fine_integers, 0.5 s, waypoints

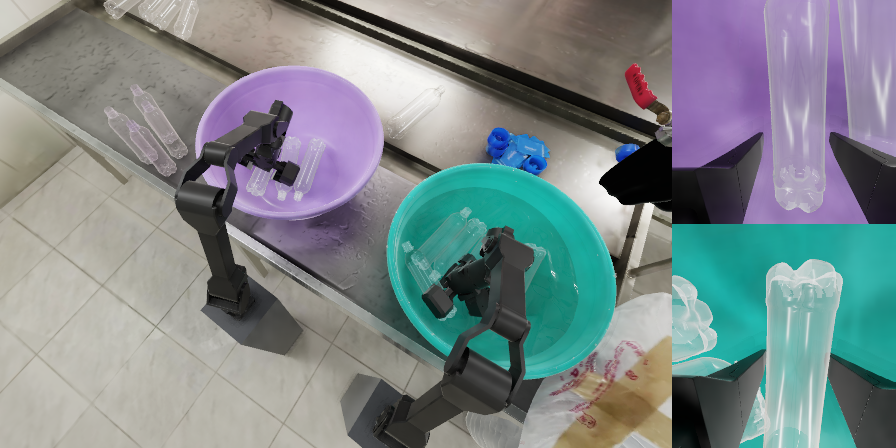R 306 -155 55, -25 27 -93, -92 22 31, 49. L 316 415 55, -5 34 -94, 29 -90 -34, 60. Camera 21 -53 840, 34 23 -91, 59 -81 1
30608,-15489,5524,18454,-24310,-5811,4854,31592,41515,5461,-27617,-4261,15,5964

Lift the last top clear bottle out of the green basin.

33387,-17996,17757,22469,-26545,-521,4371,31579,41511,5459,-27618,-4260,23,5956
